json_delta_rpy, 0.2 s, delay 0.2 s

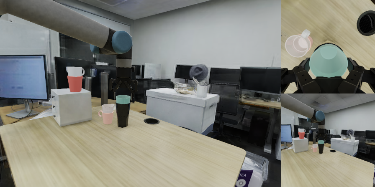R 688 -98 154, 1 0 -100, 54 -84 0, 76. Camera 141 -589 329, 80 56 -20, 58 -81 5

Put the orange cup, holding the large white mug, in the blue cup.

{"arm": {"position": {"x": 0.0, "y": 0.2, "z": 20.4}, "rotation": {"roll": 0.4, "pitch": 0.3, "yaw": 0.0}, "grip": 1.00}}
